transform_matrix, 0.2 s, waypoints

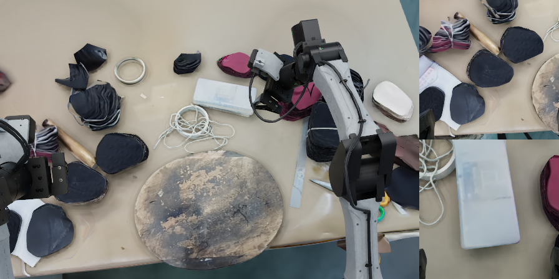R 535 -140 103, 20 56 -80, 93 -37 -3, 98. L 275 322 326, 50 0 -87, 1 -100 0, 98. Camera 4 36 1017, 40 -3 -91, -8 -100 0
right matrix: 0.314 0.927 0.203 0.535 0.740 -0.373 0.559 -0.140 0.594 -0.025 -0.804 0.103; gripper: 0.098
left matrix: 0.865 0.007 0.502 0.275 0.008 -1.000 0.000 0.322 0.502 0.004 -0.865 0.326; gripper: 0.098

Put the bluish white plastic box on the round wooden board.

right matrix: 0.256 0.949 0.186 0.544 0.739 -0.316 0.595 -0.125 0.623 -0.015 -0.782 0.103
